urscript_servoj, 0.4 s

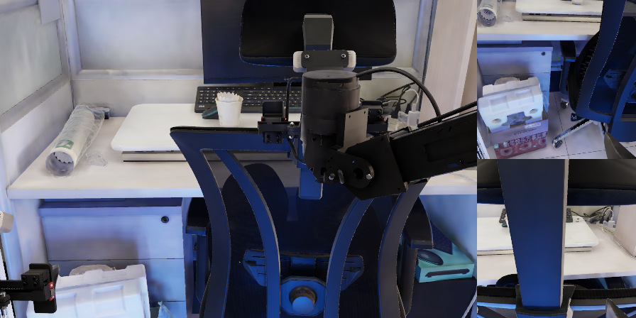R joints 41 81 52 29 45 -1, 395 -122 301, 100 -7 -2, -7 -100 3, 88. L joints 1 4 2 -10 10 -3, 237 277 129, 96 -16 -22, -14 -99 10, 88. Camera -321 -18 510, 93 2 -37, 2 -100 0
servoj([0.7220, 1.4135, 0.9013, 0.5136, 0.7866, -0.0192]) # right
rq_move(0) # right
servoj([0.0228, 0.0685, 0.0408, -0.1737, 0.1672, -0.0552]) # left
rq_move(0) # left

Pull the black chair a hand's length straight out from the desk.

servoj([0.6281, 1.5479, 1.0229, 0.5374, 0.6849, -0.0168]) # right
rq_move(74) # right
